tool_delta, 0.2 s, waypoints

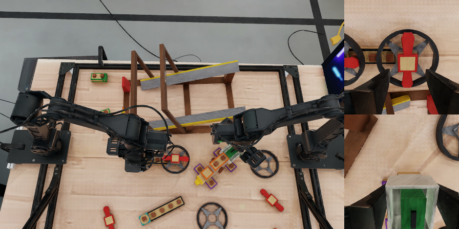R 225 948 278, 0 100 0, 63 0 -78, 52. L -110 942 261, 0 100 0, -100 0 4, 45. Camera 1029, 1 92 40, 100 -1 0

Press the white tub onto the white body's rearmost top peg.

R500500499499500500515 L500500500500500500501
